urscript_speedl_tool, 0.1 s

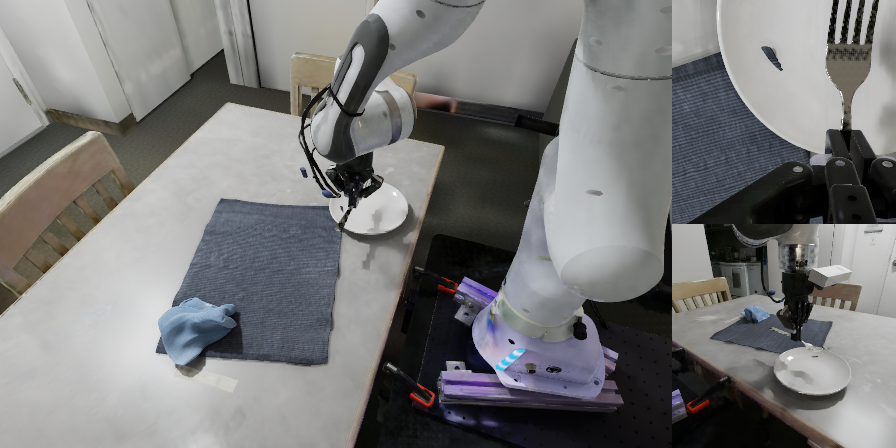R 40 653 697, 0 100 0, 93 0 -38, 8. Camera 741, 0 72 69, 100 0 0

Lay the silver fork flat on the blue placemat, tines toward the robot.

speedl(in_tool([-0.052, -0.094, -0.002, -0.05, 0.03, 0.70]), a=5)
rq_move(255)
